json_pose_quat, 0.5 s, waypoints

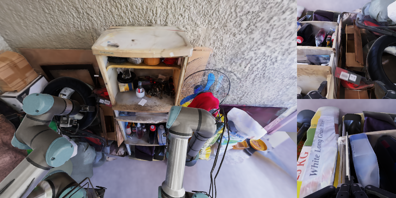R 533 -232 -363, 50 -3 -86, 5 100 0, 1. L 399 330 155, 59 0 -81, 1 100 0, 87. Camera -41 -55 705, 70 3 -71, 4 -100 0
{"right": {"position": [0.533, -0.232, -0.363], "rotation": [0.262, 0.023, 0.965, -0.008], "gripper": 0.001}, "left": {"position": [0.399, 0.330, 0.155], "rotation": [0.312, 0.002, 0.950, -0.002], "gripper": 0.087}}

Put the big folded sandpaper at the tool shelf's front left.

{"right": {"position": [0.505, -0.231, -0.303], "rotation": [0.261, 0.023, 0.965, -0.007], "gripper": 0.000}, "left": {"rotation": [0.311, 0.002, 0.950, -0.002], "gripper": 0.088}}
